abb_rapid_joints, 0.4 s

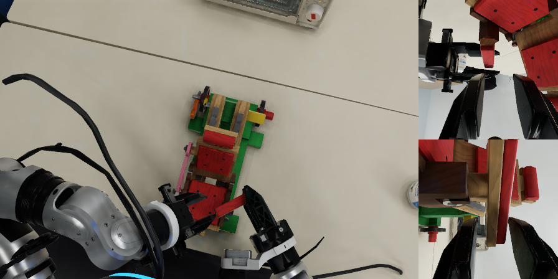R joints 9 -25 -9 -42 -47 -30 21, 240 -83 155, 76 64 1, 0 -1 100, 27. L joints -110 62 -59 -41 20 -36 -60, 198 -22 198, 45 -54 -71, 76 65 -1, 26. Camera 143 -40 808, 25 6 -97, 23 -97 0
T_ROB_R: MoveAbsJ [9.1,-25.4,-8.6,-41.6,-46.7,-30.5,21.0], vmax, fine, tool0;
T_ROB_R: g_MoveTo 26.9;
T_ROB_L: MoveAbsJ [-110.3,62.0,-59.4,-41.2,20.1,-36.0,-60.4], vmax, fine, tool0;
T_ROB_L: g_MoveTo 26.3;

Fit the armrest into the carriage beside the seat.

T_ROB_R: MoveAbsJ [8.2,-26.1,-8.5,-41.7,-46.1,-30.6,22.0], vmax, fine, tool0;
T_ROB_R: g_MoveTo 0.0;
T_ROB_L: g_MoveTo 27.4;
